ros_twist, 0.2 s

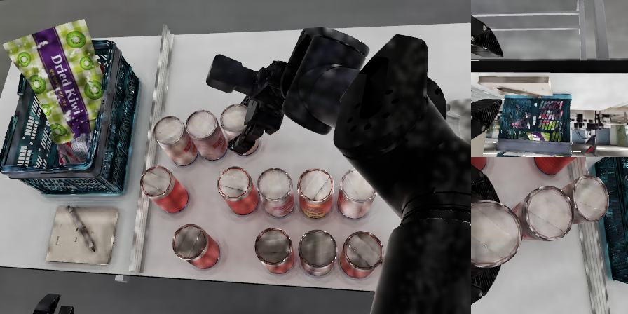R 536 -69 71, 11 52 -85, 98 -22 -1, 64. L 183 289 32, 95 -4 -31, 31 -2 95, 54. Camera 145 -206 866, 38 16 -91, 3 -99 -16

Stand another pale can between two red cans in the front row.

right_twist: {linear: {x: -0.008, y: -0.014, z: 0.051}, angular: {x: 0.00, y: 0.01, z: 0.00}}
right_gripper: {position: 0.048}
left_twist: {linear: {x: 0.000, y: 0.000, z: 0.000}, angular: {x: 0.00, y: 0.00, z: 0.00}}
left_gripper: {position: 0.055}
